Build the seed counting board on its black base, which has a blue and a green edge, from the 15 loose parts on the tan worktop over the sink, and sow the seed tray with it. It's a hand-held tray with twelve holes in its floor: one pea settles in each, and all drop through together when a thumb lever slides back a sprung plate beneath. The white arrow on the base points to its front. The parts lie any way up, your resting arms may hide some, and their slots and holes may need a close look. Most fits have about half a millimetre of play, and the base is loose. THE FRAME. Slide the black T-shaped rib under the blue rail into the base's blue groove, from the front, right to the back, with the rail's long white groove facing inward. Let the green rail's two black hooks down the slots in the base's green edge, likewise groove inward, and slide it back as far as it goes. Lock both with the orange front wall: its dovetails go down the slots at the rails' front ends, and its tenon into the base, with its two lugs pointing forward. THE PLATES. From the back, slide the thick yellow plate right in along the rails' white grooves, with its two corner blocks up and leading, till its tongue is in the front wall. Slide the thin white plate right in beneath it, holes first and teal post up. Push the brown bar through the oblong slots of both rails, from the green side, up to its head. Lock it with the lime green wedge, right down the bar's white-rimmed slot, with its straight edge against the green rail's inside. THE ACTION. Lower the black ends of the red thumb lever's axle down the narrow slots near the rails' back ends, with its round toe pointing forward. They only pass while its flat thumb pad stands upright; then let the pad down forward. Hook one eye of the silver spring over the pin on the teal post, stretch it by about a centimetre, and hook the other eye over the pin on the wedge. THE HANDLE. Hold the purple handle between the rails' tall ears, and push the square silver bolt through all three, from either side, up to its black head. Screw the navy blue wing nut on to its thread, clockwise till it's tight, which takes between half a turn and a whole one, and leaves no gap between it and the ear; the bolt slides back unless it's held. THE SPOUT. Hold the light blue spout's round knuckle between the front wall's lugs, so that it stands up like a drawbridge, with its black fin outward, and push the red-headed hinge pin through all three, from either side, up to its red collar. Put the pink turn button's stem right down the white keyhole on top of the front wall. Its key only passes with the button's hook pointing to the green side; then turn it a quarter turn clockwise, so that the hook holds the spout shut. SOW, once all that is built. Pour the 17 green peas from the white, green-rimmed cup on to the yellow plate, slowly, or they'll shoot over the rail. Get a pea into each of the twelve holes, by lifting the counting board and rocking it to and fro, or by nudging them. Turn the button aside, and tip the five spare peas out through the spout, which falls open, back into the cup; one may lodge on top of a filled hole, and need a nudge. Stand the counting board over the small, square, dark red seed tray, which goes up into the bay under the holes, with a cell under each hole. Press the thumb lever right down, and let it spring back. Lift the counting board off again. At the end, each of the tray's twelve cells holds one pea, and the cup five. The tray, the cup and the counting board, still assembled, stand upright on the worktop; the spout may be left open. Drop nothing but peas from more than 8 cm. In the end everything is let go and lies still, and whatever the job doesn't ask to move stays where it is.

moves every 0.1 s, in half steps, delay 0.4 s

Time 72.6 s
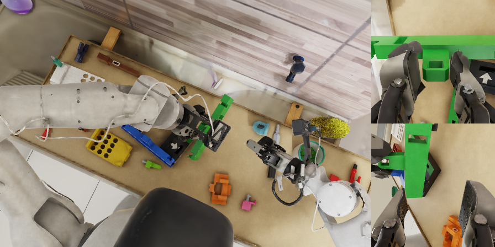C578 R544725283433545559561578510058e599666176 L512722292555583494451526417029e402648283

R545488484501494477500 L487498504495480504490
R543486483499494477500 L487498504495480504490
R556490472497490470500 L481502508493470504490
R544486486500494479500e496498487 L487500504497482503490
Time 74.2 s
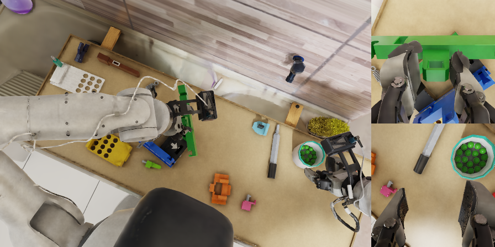C578 R583717266470585542594519530058e593658162 L500723298540590515518508402029e399643277

R513494496500498494500e505508494 L487502506495480504490
R504500499e506510498 L481504508491468505490
L480506510494466506490
L480508510494466506490
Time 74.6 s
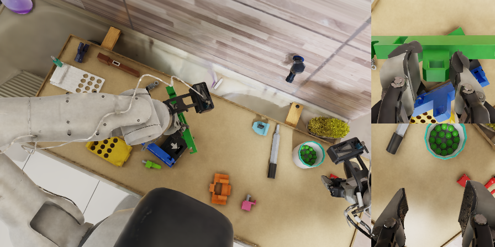C578 R592715262483590540594502535058e591657160 L497724300535592518535505406029e400642276

L478512509492466507490
L478514509492466507490
L487510506495480504490
L495512504498490501490
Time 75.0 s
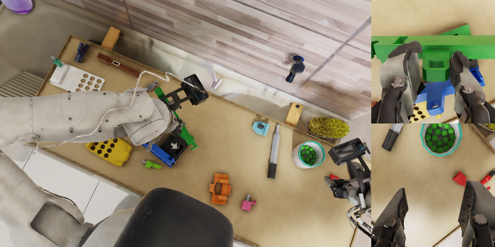C578 R593715261484590540593501536058e591658160 L493725301527594520555502416029e401641276

L495514504498490501490
L494516500497490503490
L496514501499492502490
L497512503498494501490
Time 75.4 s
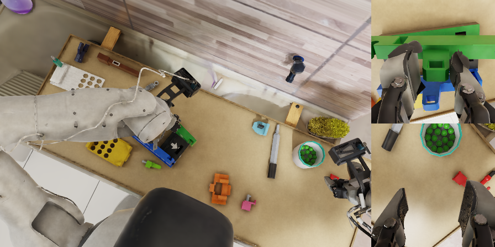C578 R593715262484590540593501536058e591658160 L489727303520596520570501428029e403641276

L496510501498494501490
L496510501498492501490
L496510501498494501490
L498508501
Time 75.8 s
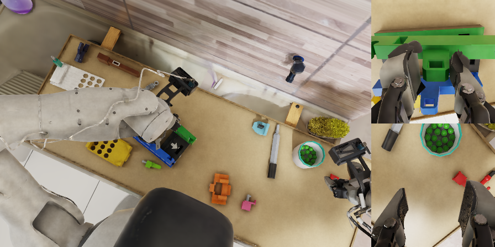C578 R593715262484590540593501536058e591658160 L488729303517596520574501433029e404641277

L498504501
Le505492494
Le506492494
hold
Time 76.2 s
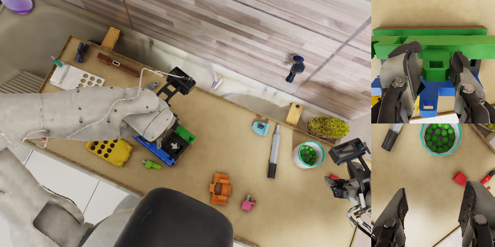C578 R593715262484590540593501536058e591658160 L487731303516597520577500437029e404642278

hold
hold
hold
hold
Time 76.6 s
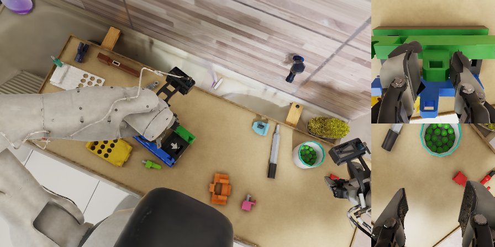C578 R593715262484590540593501536058e591658160 L487732304516597520578500437029e405641277

L501504502
L499506504
L497508505
L497504505
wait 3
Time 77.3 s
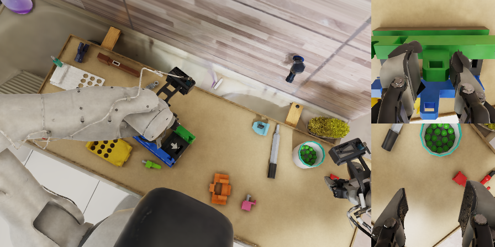C578 R593715262484590540593501536058e591658160 L487732304516597520577500437029e405641277

L501504502
L500508500
L500510500
L498510499
L498512499
L497516497e510496499
L494516495e510494497
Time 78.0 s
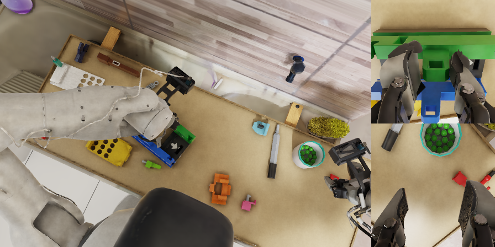C578 R593715262484590540593501536058e591658160 L487733305516597520577500437029e405641278

L490514495
L490512495
L490512495
L490512495
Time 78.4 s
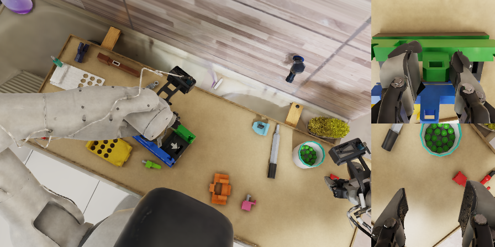C578 R593715262484590540593501536058e591658160 L488733305518596521577500436029e405641278

L490512495
L490512495
L491512497
L491512497
L490512495
L490512495
L491512497
L489512497
L491498497501496496490
L493486496504496486490
L494490495503498491490
L498500499
L499504498
hold
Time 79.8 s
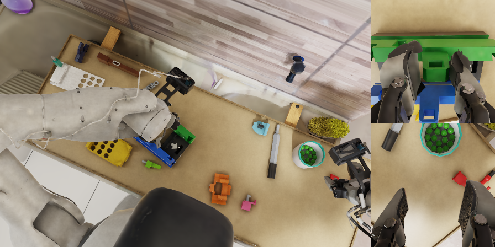C578 R593715262484590540593501536058e591658160 L488733305520596522578498437029e404641277

hold
hold
L500504500
L500506500
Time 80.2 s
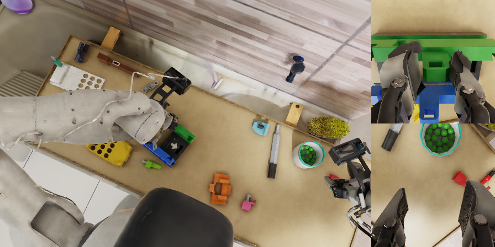C578 R593715262484590540593501536058e591658160 L487733304523595523578496437029e401642277

L500508500
L500510500
L498512499
L497514497
L494514495e507492496
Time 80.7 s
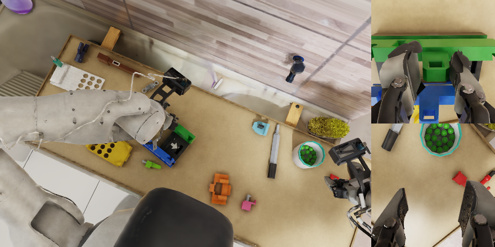C578 R593715262484590540593501536058e591658160 L487733304523595523578496437029e401642277

L496508495e506492494
L497502497
hold
hold
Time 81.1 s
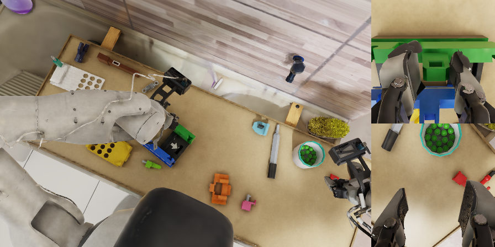C578 R593715262484590540593501536058e591658160 L488734305523594524578496438029e401643277

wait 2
L499504498502500499490
L500506500503498497490
L500504500501498498514
L500502500500500500506
hold
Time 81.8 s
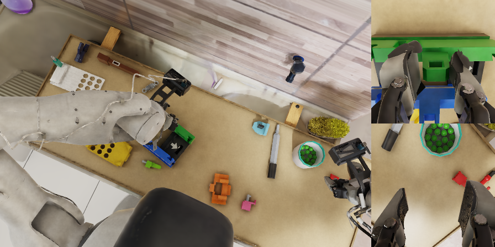C578 R593715262484590540593501536058e591658160 L487735304523595523578497437029e402642277

hold
hold
hold
L497500505
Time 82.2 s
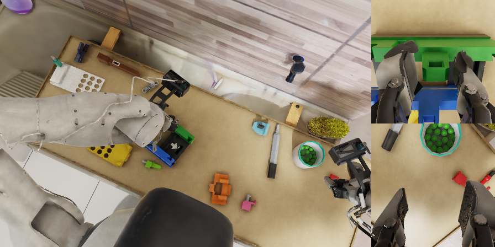C578 R593715262484590540593501536058e591658160 L487736304523594524578497438036e401642277

L494500508
L492500509
L492498509
L494498506
L494496506
L492498507e497492490
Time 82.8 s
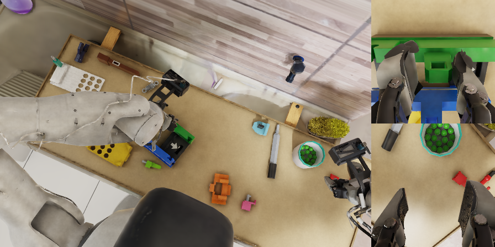C578 R593715262484590540593501536058e591658160 L486736305523594524578497438035e401642277

L494498506e497492490
L495498506
L499498502
hold
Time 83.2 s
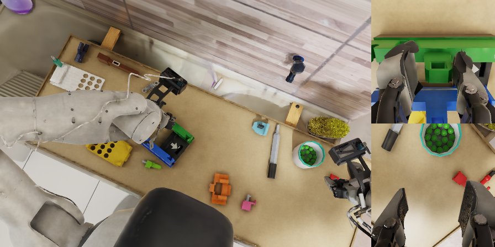C578 R593715262484590540593501536058e591658160 L485736306523594524578496437035e400642277

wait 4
R470510499496486495476 L494476495500500500509
R443518497493474492476 L488452489500500500509
R446516496494476494485 L493454490501500498506
R449518497494476494500 L509452487494502494500
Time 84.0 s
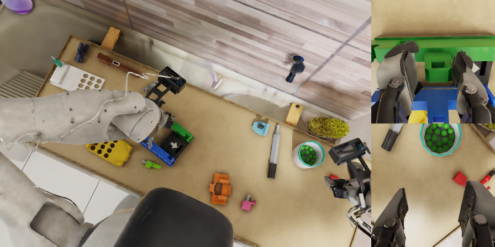C578 R593715262484590540593501536058e591658160 L485736307523594524578497438035e399641275

R438520496493472492500 L521444481483502491500
R446518496493478492500 L522450491487502491500
R447518498493476492500 L530460495486502490500
R436522497493470492500 L541462490479502488500
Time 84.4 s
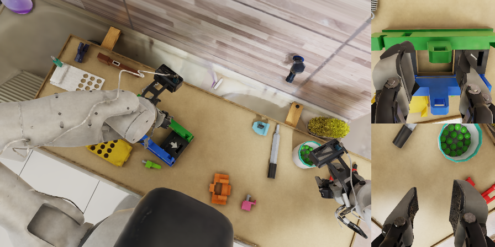C578 R584717261483592534587498549035e591656162 L483728305523594523578496438043e396640272

R446520496494476494500 L534472496483502491500
R448520495493476492500 L534476496483502491500
R438522496493472490500 L541474491478504490500
R446520496494476494500e495488533 L534478496484504490500
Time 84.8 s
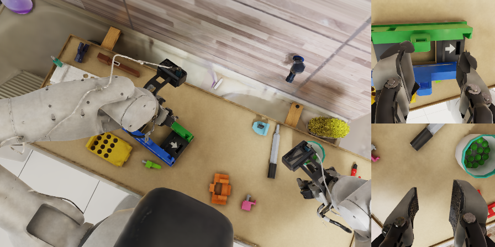C578 R573721261483595527577496564034e589652167 L488719302530595512577483439043e396640271

R448522495494476494500e494490535 L516492499493502496500
R438524496493472492500 L505500496
R446522494493476492500 L503500495
R448522493493476492500 L503500495
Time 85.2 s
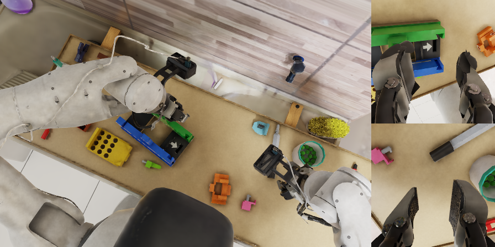C578 R562725260484597520564495577034e587648173 L495714301536593499575470441043e399640274

R438526496491472492500 L503500495
R446524496491476492500
R448526495493476492500
R444528494493474492500
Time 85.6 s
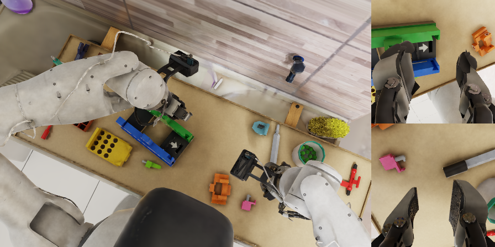C578 R551729260486598514550495586034e584645181 L496713302537593497574468441043e400641275

R446528494493474492500
R459526496494480494500
R469526495495486497500
R476522497497490497500e494504529
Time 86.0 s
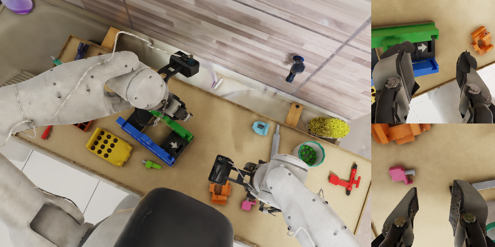C578 R540733260490599507534496594034e580642190 L496713301537593496574468441043e400641275

R480518498497492497500
R482514495498492499500
R487512498499494498500
R489510499499494498500
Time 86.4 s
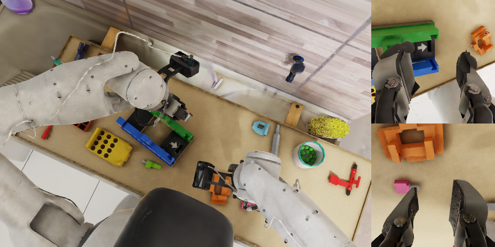C578 R533738259493600503522498598034e575640199 L496713301537593496574468441043e400641275

R491510497
R491508497498496499500
R491508497
R491508499498496499500
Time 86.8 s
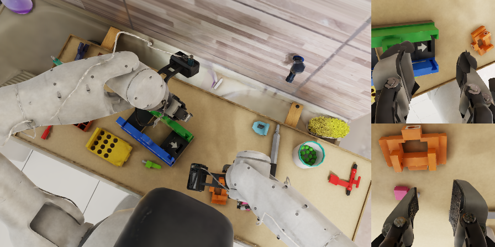C578 R530741259494600502517499598034e574641203 L496713301537593496574468441043e400641275

R494504500
R496502499
hold
hold
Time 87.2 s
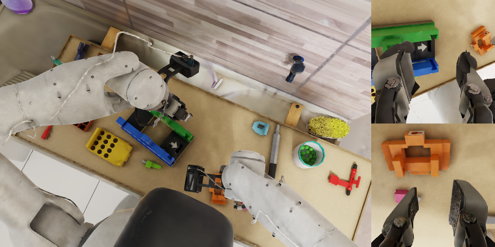C578 R528742259495600501515500599034e573641205 L496713301537593496574468441043e400641275

hold
R498518499
R498532501
R499536496
R499530496
R501518496
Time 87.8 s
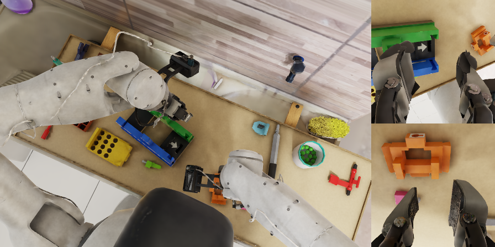C578 R527743259495600501514500599034e572641206 L496713301537593496574468441043e400641275

R501516498
R499516498
R501516498
R501514498
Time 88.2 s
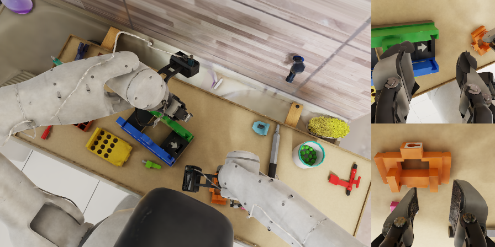C578 R527749259495600501514500599034e573643210 L496713301537593496574468441043e400641275

R501514498
R499514498
R501512498
R501508498
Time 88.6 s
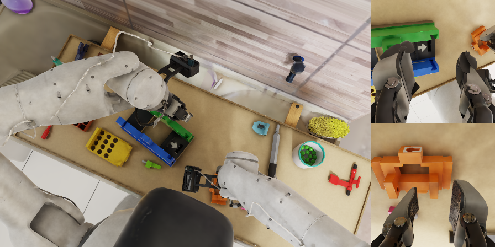C578 R527751259495600501514500599034e573644211 L496713301537593496574468441043e400641275

R501504498
R501502498502498499465
R501502498502498499465
R501500498500500500479
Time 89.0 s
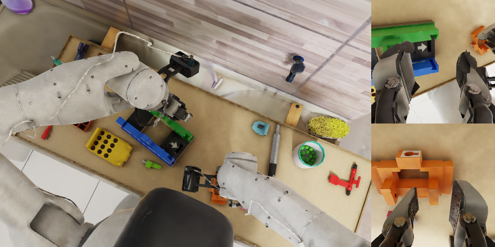C578 R527754259495600500514500599034e573645213 L496713301537593496574468441043e400641275

R501500502500502500491
R501500502500500500491
R501500502500500500491
hold
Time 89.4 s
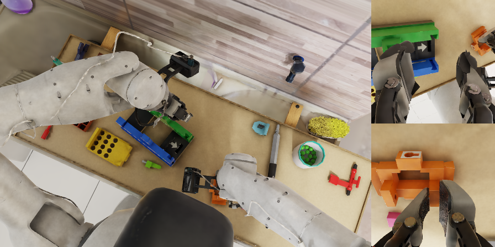C578 R527754259495600501513500599009e573645213 L496713301537593496574468441043e400641275

hold
hold
hold
R500482500
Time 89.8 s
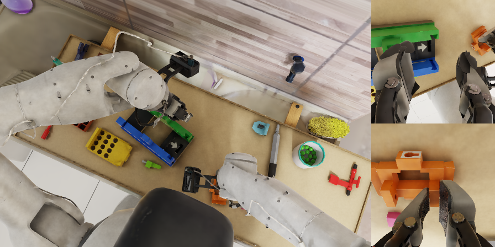C578 R527754259495600501514500599010e573645212 L496713301537593496574468441043e400641275

R500464500
R498450520510502512491
R495448537518506526491
R494456542520510531491
R496466541518510532491
R496474541518510532491
R495476539518510532491
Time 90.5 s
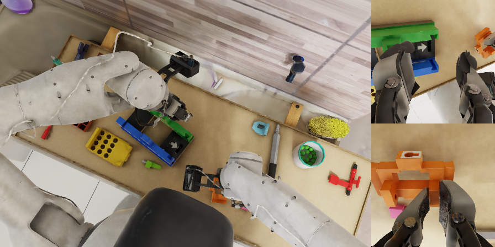C578 R526747261489599504515498599010e576644208 L496713301537593496574468441043e400641275

R495478539516510533491
R495480539516508533491
R498480540518510532491
R497480539518510532491
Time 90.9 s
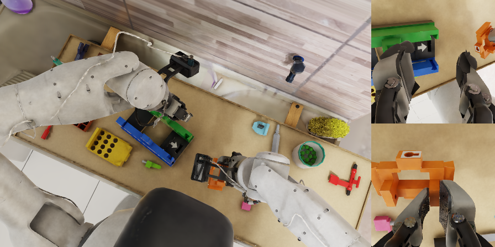C578 R525740270468593519523488597010e586650199 L496713301537593496574468441043e400641275

R495482539516510533491
R495484539516510533491
R497482539518508532491
R497482539518508532491
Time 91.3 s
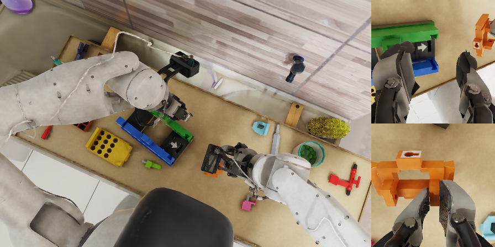C578 R524736278449579533532482593010e595659194 L496713301537593496574468441043e400641275

R497484537516510531491 L526494488500500500492
R497488530512508526491 L545488476501498498492
R499490523510504520491 L547486477501500498494
R500494515505502511491 L527492487
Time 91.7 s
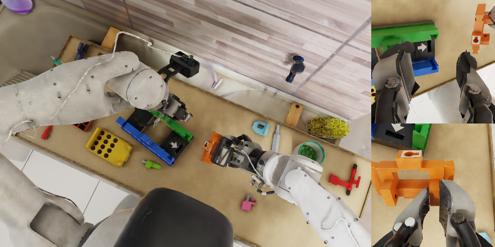C578 R522732286435560546542479588010e600668192 L496713301537593496574468441043e401641275

R500496513505504509491 L524506495
R498492515507504510491 L524514495
R500494513505502509491 L521516494
R501494510504502507491 L516512497
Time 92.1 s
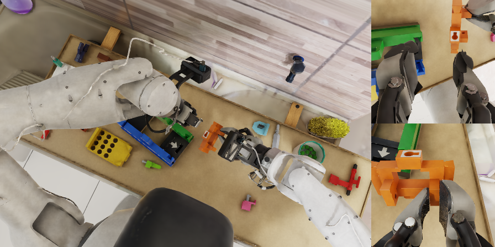C578 R522730292428545553550480584010e602674193 L504711297538592496574467441036e405639275

R500494508504502507491 L512510498
R500496506504502505491 L510506499
R500496506504502505491 L510506499
R500494506504502505491 L510506499
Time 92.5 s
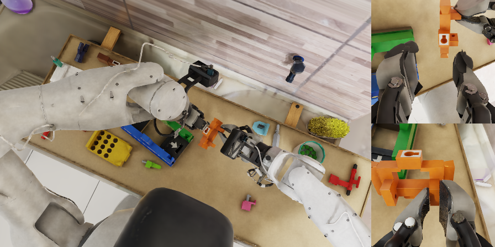C578 R521729294427538556553480583010e602676193 L508714295538592496574467441035e409639276

R500496506 L508506500
R500494506503500503491 L508504500
R500494506 L506502500
L505500503
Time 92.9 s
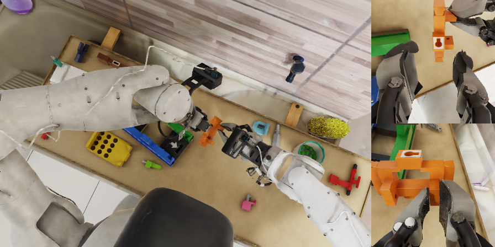C578 R521729295426534558554480582010e603677194 L510715294538592496574467441035e411639277

L503500503
hold
hold
hold
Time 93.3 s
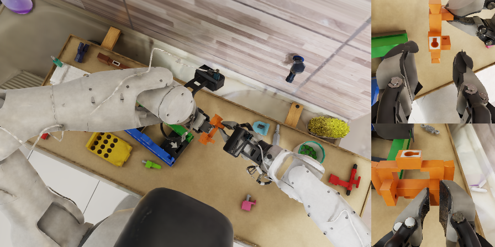C578 R522728296425532558555481581010e603678194 L511716294538592496574467441036e412639277

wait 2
L506516500
L511530501500498500500
L510534497
L506528498500498500500
L504516499
L501514498
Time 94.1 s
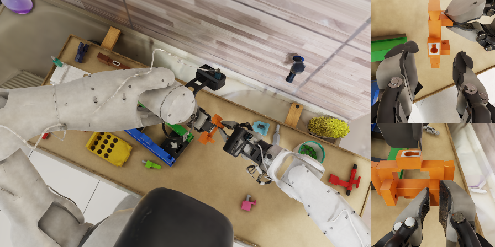C578 R521728296425532558555480581010e603678194 L513718294538592497574467441035e413639278

L504514499
L503516497
L503514497
L503512497
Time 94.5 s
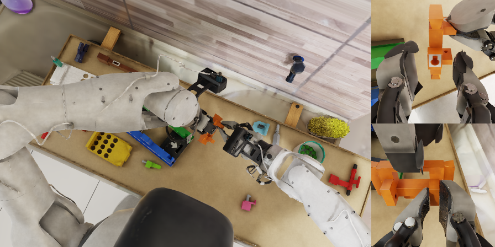C578 R521728296425532558555480581010e603678194 L514722294539592497575467442036e415641280

L502508499
L502508499
L504508499
L502506499
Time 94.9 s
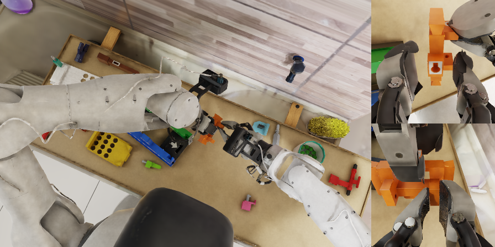C578 R521728296425532558555480581010e603678194 L515725294539592497575467442035e417641281

hold
L500500500500500500464
L500500500500500500464
L500500500500500500478
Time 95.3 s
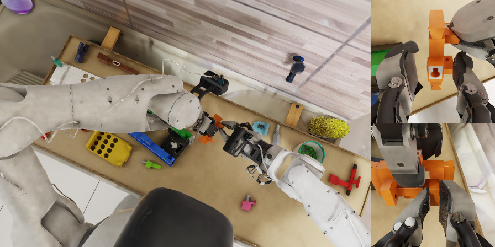C578 R521728296425532558555480581010e603678194 L516726294538592497575467442035e417642281

L500500500500500500483
L500500500500500500483
L500500500500500500483
hold
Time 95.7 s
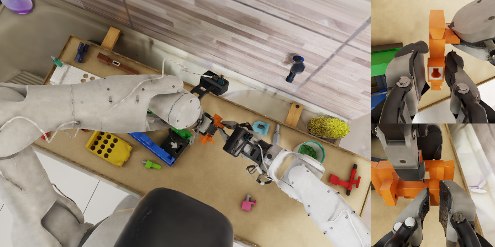C578 R521728296425532558555480581010e603678194 L515726294538592497575467442017e418642281

hold
hold
hold
R500500500500502500518
R500500500500502500518
R499500498500500500514
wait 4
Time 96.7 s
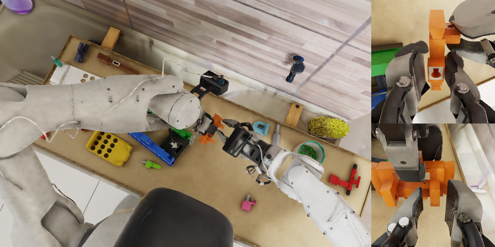C578 R521728296425532559555480581025e603678194 L515727294538592497575467442017e418642281

R524492482
R546482465
R566488476494508495500
R572498488491512490500
R570500495490512488500
R572498497488514489500 L480498489501502510490
